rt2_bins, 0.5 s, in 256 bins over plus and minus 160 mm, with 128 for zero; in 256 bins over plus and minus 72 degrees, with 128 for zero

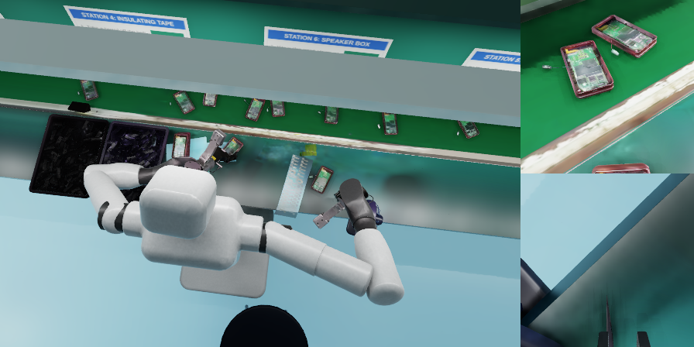R 193 -488 36, 8 -8 -99, 70 71 0, 22. L 351 -1 42, 65 -37 -67, -50 -87 0, 69. Camera -35 -198 1336, 23 4 -97, 14 -99 -1

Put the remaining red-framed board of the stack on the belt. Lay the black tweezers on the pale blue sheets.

0 130 122 125 128 128 128 192 127 126 120 128 128 128 0
